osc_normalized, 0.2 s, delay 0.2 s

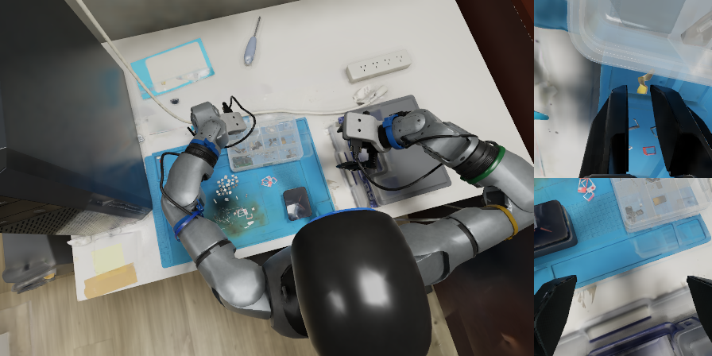R 239 -119 118, 16 59 -79, 96 -28 -2, 81. L 336 175 15, -3 7 -100, -97 -25 1, 16. Camera 78 84 709, 21 -4 -98, -20 -98 0

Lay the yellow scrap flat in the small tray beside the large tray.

[0.000, 0.000, 0.000, 0.000, 0.000, 0.000, -1.00, -0.030, 0.042, 0.139, -0.063, -0.046, 0.057, -0.38]
